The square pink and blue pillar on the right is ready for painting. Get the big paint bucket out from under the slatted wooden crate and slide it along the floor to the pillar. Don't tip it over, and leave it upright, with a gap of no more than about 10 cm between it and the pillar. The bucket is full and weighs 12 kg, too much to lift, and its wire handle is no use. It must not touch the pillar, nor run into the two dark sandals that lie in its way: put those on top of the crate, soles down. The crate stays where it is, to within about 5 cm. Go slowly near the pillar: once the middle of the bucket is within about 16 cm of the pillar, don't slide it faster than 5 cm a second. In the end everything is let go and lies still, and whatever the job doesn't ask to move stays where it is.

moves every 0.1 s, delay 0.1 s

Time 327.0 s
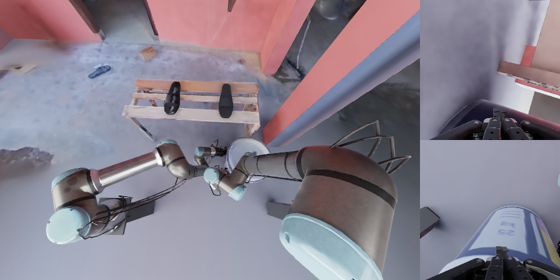C568 R534727272543590509437523575001 L546784332588545512540414532000

R504499503 L501499498
R504498503 L501499498
R504498503 L501498498
R503498503 L501498498
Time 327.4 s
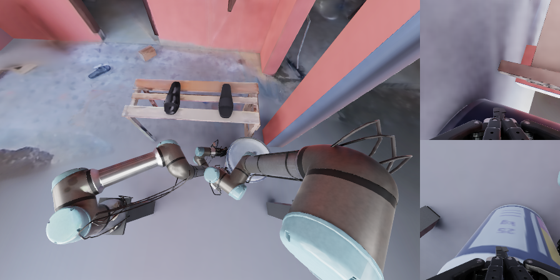C568 R535727273543590509437523575001 L546784332588546512540414532000

R503498502 L501498498
R503499502 L501498498
R503499502 L502498498
R503499502 L502498498
R503499502 L502498498
R503499502 L502498498
R503499502 L502498498
R503500502 L502498498
R503500502 L502498498
R503499503 L502498498
R504498503 L502498497
R505496504 L502498497
R506494504 L502497497
R509492504 L502496497
R513489504500499498500 L502495497
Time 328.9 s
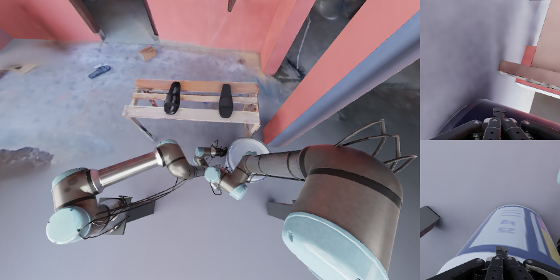C568 R535727273542590508437523574001 L546784332588546512540414532000

R518487504499498497500 L503495496500499499500
R523486504499497496500 L504494494500497499500
R526487500499494495500 L504495492500495499500
R527489497499493494500 L503495489500494499500
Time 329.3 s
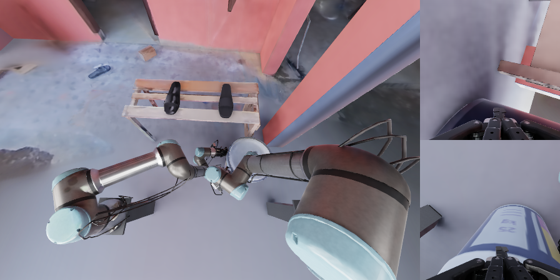C568 R536725272542590508437523574001 L546784332588546513540414533000

R532490495498491493500 L502495487500493499500
R536490493498489492500 L502495485500493499500
R541489489497486491500 L503495482500493499500
R539490490498487490500 L503496482500492499500
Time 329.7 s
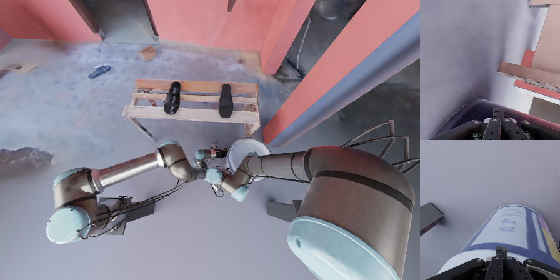C568 R538725271544589508434526571000 L546784330587546518538414535000

R538491489497486490500 L502497481500489499500
R543491487497484489500 L503497479500490499500
R541490489497484489500 L504497480500491499500
R545490488497482488500 L505497479500492499500
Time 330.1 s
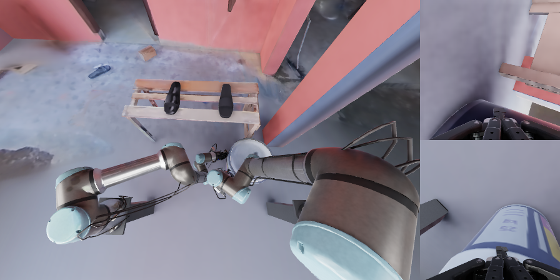C568 R539725269545589508433528569000 L545784328585546525535414538000

R550490484496480487500 L506497477500491499500
R547491486496483487500 L505497476500489499500
R543492489497483488500 L504497477500489499500
R549491487496480487500 L506497477499492499500
